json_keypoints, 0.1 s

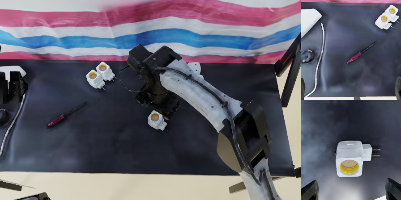R 305 -6 96, -10 5 -99, -54 -84 1, 73. L 278 356 310, 47 -1 -88, 0 -100 1, 98. Camera 1 -8 877, 39 3 -92, 2 -100 -2
{"right": {"points": [316.9, -11.6, 215.5, 330.5, 33.5, 95.8, 280.4, -44.8, 96.7]}, "left": {"points": [221.8, 357.3, 416.5, 277.9, 297.2, 311.0, 277.6, 415.4, 309.7]}}

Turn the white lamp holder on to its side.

{"right": {"points": [319.8, -12.3, 210.2, 328.2, 31.6, 91.0, 282.5, -39.8, 91.6]}}
